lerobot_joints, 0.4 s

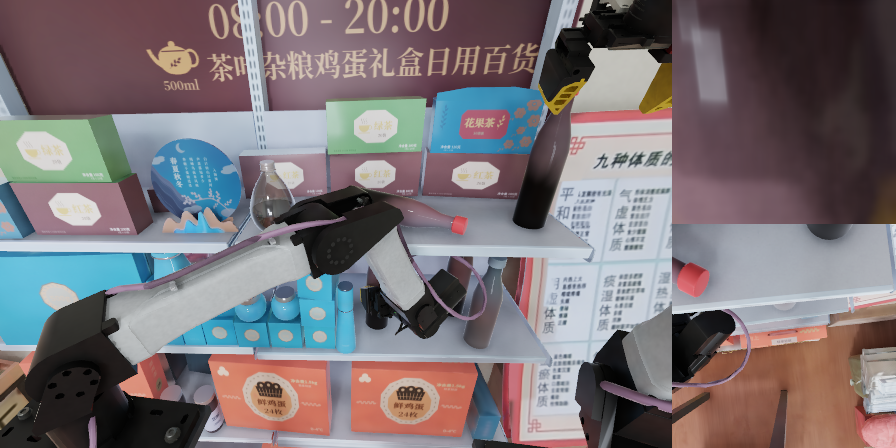R joints -14 77 96 -82 -6 -12, 278 -299 258, 46 -1 -89, -1 -100 0, 94. L joints -51 171 109 3 -73 -56, 442 -49 -177, 84 48 -26, 49 -87 -4, 60. Camera -152 -37 311, 87 13 -47, 13 -99 -3
{"right_j1.pos": -13.8, "right_j2.pos": 77.5, "right_j3.pos": 96.5, "right_j4.pos": -82.2, "right_j5.pos": -6.2, "right_j6.pos": -12.0, "right_grip.pos": 100, "left_j1.pos": -51.2, "left_j2.pos": 171.0, "left_j3.pos": 108.6, "left_j4.pos": 2.7, "left_j5.pos": -72.7, "left_j6.pos": -56.0, "left_grip.pos": 64}

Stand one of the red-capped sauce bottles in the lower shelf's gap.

{"right_j1.pos": -13.8, "right_j2.pos": 77.5, "right_j3.pos": 96.5, "right_j4.pos": -82.2, "right_j5.pos": -6.2, "right_j6.pos": -12.0, "right_grip.pos": 100, "left_j1.pos": -48.2, "left_j2.pos": 174.9, "left_j3.pos": 118.9, "left_j4.pos": -4.5, "left_j5.pos": -73.9, "left_j6.pos": -57.6, "left_grip.pos": 20}
